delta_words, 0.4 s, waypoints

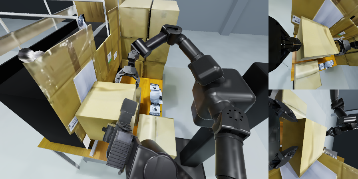R -55 556 526, -21 50 -84, -98 -14 17, 103. L -94 522 269, -24 76 60, 92 39 -12, 0. Camera 1041, 0 72 70, 100 -1 0

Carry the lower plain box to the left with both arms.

R left 3 down 30 near 47 tipnear 2 ccw 1 L left 7 down 35 near 27 tipnear 2 cw 1
